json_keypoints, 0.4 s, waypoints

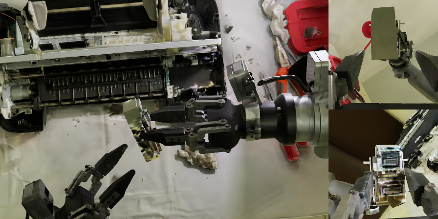R 355 6 270, -5 99 -12, 63 -6 -78, 45. L 307 39 251, 69 -67 28, -53 -20 82, 69. Camera 298 0 869, 13 -2 -99, 0 -100 2
{"right": {"points": [360.7, -113.3, 284.1, 334.5, 7.8, 295.4, 375.4, 3.7, 244.6]}, "left": {"points": [224.7, 119.4, 217.2, 283.6, 30.2, 287.6, 330.7, 47.9, 214.5]}}

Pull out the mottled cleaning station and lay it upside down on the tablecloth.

{"right": {"points": [360.4, -113.5, 286.0, 348.1, 6.2, 279.4, 360.7, 4.9, 264.0]}, "left": {"points": [228.3, 120.0, 215.2, 286.1, 31.3, 287.5, 334.0, 47.6, 213.3]}}
